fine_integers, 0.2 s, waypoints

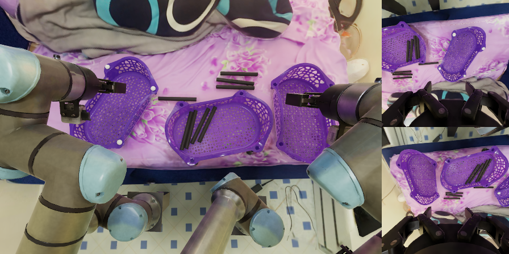R 368 -283 460, 47 -1 -88, 0 100 -1, 88. L 398 277 440, 42 2 -91, 7 100 5, 88. Camera 149 14 933, 26 2 -96, 3 -100 -1
36822,-28286,45991,-53,26514,-91,8760,39843,27655,44029,1101,27119,540,8760

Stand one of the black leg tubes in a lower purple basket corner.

36823,-28286,45991,-53,26514,-91,8760,44157,25216,40741,3958,28140,2013,8760
